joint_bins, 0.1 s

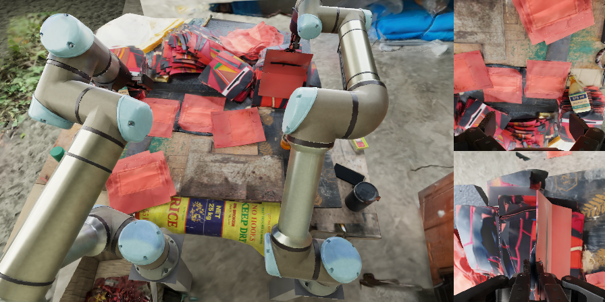R joints 88 -51 48 -105 -90 -90, 840 -179 305, 31 -1 -95, -95 3 -31, 9. L joints 73 -127 111 -105 -81 -15, 377 350 435, 51 2 -86, -3 100 0, 88. Camera -170 34 955, 56 3 -83, 8 -100 2

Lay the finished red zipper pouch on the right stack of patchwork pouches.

128 140 123 111 128 128 0 128 128 128 128 128 128 255
